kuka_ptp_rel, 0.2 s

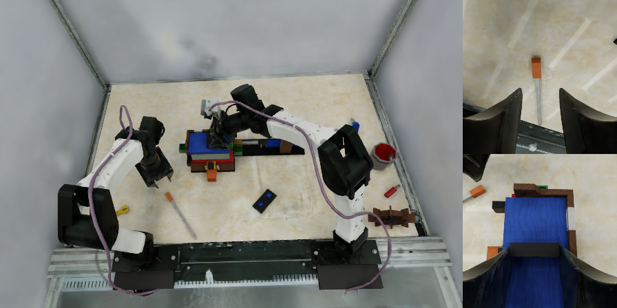R joints 40 112 87 -14 -42 -31, 339 98 162, 3 89 -45, 100 -3 2, 50. L joints -10 81 57 -59 -6 -42, 231 261 88, 15 8 -99, 54 -84 1, 40. Camera -194 7 963, 51 2 -86, -2 -100 -4

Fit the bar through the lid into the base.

R: GRIP(9.8)
L: PTP_REL {A1 0.33, A2 1.73, A3 -2.49, A4 3.58, A5 0.24, A6 -0.38}
L: GRIP(40.4)
